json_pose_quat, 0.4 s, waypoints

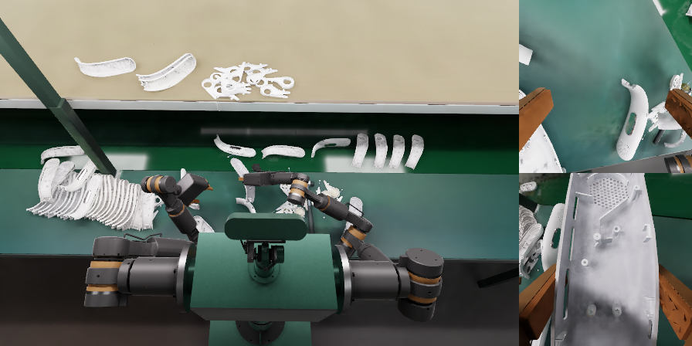R 438 67 124, 35 70 -63, 41 -72 -56, 49. L 361 232 124, 31 -44 -84, 45 -72 53, 69. Camera -169 13 1187, 51 0 -86, 1 -100 1
{"right": {"position": [0.438, 0.067, 0.124], "rotation": [0.352, -0.893, -0.133, -0.248], "gripper": 0.049}, "left": {"position": [0.361, 0.232, 0.124], "rotation": [0.264, 0.922, 0.269, 0.089], "gripper": 0.069}}

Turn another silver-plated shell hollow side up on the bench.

{"right": {"position": [0.437, 0.032, 0.103], "rotation": [0.190, -0.897, -0.324, -0.234], "gripper": 0.044}, "left": {"position": [0.301, 0.241, 0.098], "rotation": [0.049, 0.932, 0.330, 0.140]}}
